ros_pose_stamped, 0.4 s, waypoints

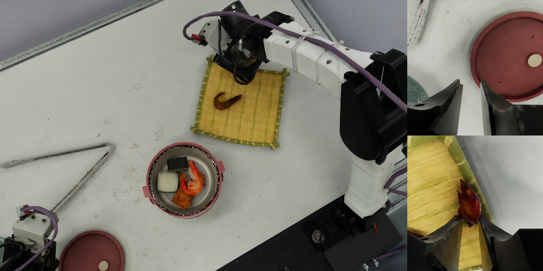R 439 -282 25, 30 -1 -95, 48 -86 16, 18. L 243 309 75, 30 -31 -90, -70 -71 1, 22. Camera 158 2 775, 23 -14 -96, -48 -88 1
right_pose: {position: {x: 0.4388, y: -0.2818, z: 0.0254}, orientation: {x: 0.954, y: 0.258, z: 0.146, w: 0.047}}
right_gripper: {position: 0.0184}
left_pose: {position: {x: 0.2433, y: 0.3091, z: 0.0753}, orientation: {x: 0.903, y: -0.368, z: 0.202, w: 0.089}}
left_gripper: {position: 0.0217}

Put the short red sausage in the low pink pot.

right_pose: {position: {x: 0.4352, y: -0.2819, z: 0.0608}, orientation: {x: 0.956, y: 0.254, z: 0.142, w: 0.045}}
right_gripper: {position: 0.0115}
left_pose: {position: {x: 0.2433, y: 0.3092, z: 0.0754}, orientation: {x: 0.903, y: -0.368, z: 0.202, w: 0.089}}
left_gripper: {position: 0.0215}
